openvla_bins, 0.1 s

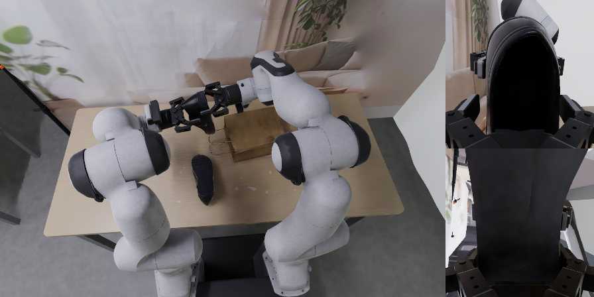R -84 -172 1013, -96 28 1, 26 90 -35, 71. L -105 -151 1042, 96 -27 -1, 24 89 -39, 85. Camera 1157, -1 -50 -86

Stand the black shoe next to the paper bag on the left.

128 128 128 128 128 128 93 128 128 128 128 128 128 135
